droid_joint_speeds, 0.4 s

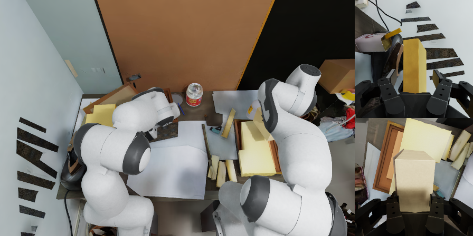R joints -29 -25 3 -136 1 111 94, 376 -429 345, 0 0 -100, -26 97 0, 43. L joints -5 10 -18 -134 48 75 75, 353 315 248, -34 91 -23, 0 24 97, 62. Camera -95 49 1165, 51 -3 -86, -4 -100 1

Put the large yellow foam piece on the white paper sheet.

[0.00, 0.00, 0.00, 0.00, 0.00, 0.00, 0.00, 0.96, 0.10, -0.11, 0.09, -0.22, 0.12, 0.18, 0.00, 0.27]
